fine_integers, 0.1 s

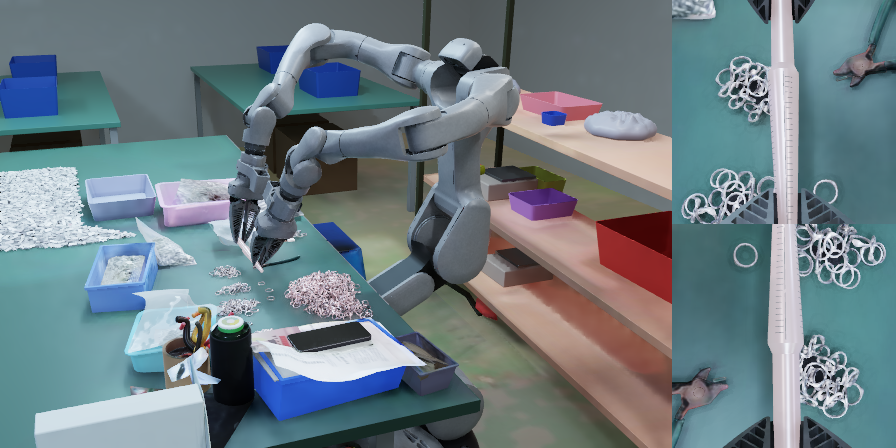R 566 -174 92, 23 8 -97, 97 10 24, 15. L 552 -29 81, 25 -44 -86, -97 -8 -23, 12. Camera 962 1686 821, -32 -88 -34, -94 34 0
56565,-17429,9158,20014,22438,3258,1462,55155,-2915,8124,20766,-20210,7508,1169

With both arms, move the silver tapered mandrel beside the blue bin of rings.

61767,-15546,8713,20101,21623,3728,0,61048,-946,8297,20476,-20721,8182,0
